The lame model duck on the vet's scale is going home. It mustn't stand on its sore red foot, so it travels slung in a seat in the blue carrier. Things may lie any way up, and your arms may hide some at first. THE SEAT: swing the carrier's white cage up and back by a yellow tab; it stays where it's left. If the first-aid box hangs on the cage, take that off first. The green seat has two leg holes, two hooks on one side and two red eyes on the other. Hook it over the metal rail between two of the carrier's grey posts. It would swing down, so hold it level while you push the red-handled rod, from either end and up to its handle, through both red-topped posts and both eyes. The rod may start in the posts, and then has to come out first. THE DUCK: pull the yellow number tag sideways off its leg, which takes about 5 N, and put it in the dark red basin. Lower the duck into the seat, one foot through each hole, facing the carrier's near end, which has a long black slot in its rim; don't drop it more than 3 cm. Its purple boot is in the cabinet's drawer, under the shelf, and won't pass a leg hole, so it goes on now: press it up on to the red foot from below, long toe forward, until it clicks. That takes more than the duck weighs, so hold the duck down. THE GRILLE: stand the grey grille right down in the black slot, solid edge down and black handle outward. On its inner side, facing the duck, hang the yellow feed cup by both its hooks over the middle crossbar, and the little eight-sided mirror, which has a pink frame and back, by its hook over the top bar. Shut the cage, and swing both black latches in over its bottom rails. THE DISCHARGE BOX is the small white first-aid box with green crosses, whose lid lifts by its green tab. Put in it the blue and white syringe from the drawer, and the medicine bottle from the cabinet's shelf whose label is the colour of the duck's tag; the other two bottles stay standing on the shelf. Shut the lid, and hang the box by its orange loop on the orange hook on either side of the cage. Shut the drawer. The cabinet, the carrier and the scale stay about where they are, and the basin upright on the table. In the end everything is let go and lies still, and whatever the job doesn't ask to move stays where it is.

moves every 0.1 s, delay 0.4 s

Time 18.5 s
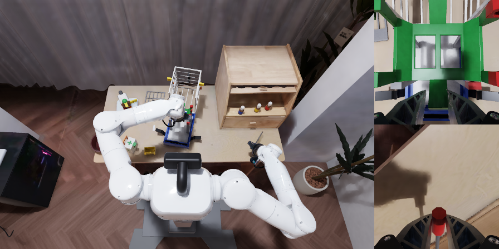C561 R600803378499586551422468553015e606729266 L489775407504596526598501482022e414705359

R435489492510496519490
R435489492510496519490
R436489492509496519490
R436489493509495520490
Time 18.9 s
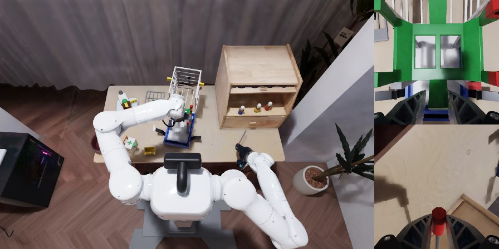C561 R574797376475572564432439542015e598734256 L489775407504596526598501482022e414705359

R435487494509494520490
R436489493508494519490
R437489493508494519490
R436489494507494520490
